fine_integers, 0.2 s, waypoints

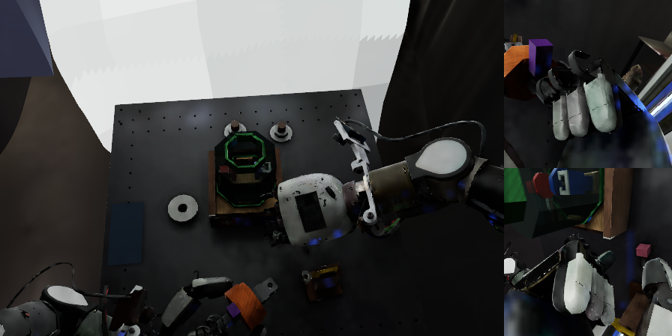R 414 -68 49, -23 5 -97, 0 -100 -5, 35, tips 40 100 67, 43 40 73, 23 74 2, 36 73 -13, 47 71 -29. L 287 46 100, 51 -85 -16, -86 -50 -6, 55, tips 33 -112 79, 31 -30 82, 25 -73 17, 41 -70 5, 56 -67 -8. Camera 160 47 690, 50 -6 -86, -13 -99 0
41443,-6829,4944,-30739,-160,3594,3467,3990,10033,6707,4251,3958,7314,2275,7418,193,3588,7299,-1293,4725,7086,-2908,28666,4647,10045,17230,-10490,15232,5512,3333,-11193,7887,3077,-2957,8222,2547,-7317,1679,4071,-6980,476,5629,-6662,-769

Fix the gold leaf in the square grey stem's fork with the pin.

41432,-6827,4957,-30734,-172,3593,3141,3984,10093,6721,4251,3973,7309,2275,7418,192,3588,7299,-1293,4725,7086,-2908,28364,4864,9631,17105,-10493,14824,1177,3328,-11258,7889,3076,-2951,8223,2547,-7317,1678,4071,-6979,476,5629,-6662,-769
